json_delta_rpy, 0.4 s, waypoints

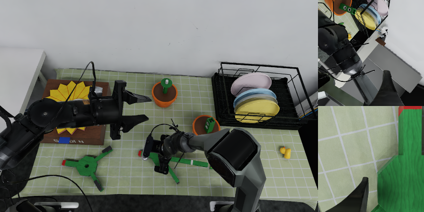R 222 -81 39, 2 13 -99, 98 -21 0, 99. L 242 -3 434, 30 -87 -38, 64 -11 76, 44. Camera 5 -2 893, 47 -7 -88, -1 -100 8

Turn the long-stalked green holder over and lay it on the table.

{"right": {"position": {"x": 0.5, "y": 0.1, "z": -0.2}, "rotation": {"roll": -0.2, "pitch": 0.1, "yaw": -0.1}, "grip": 0.62}, "left": {"position": {"x": -0.3, "y": 0.3, "z": 0.0}, "rotation": {"roll": -0.1, "pitch": 0.0, "yaw": 0.1}}}
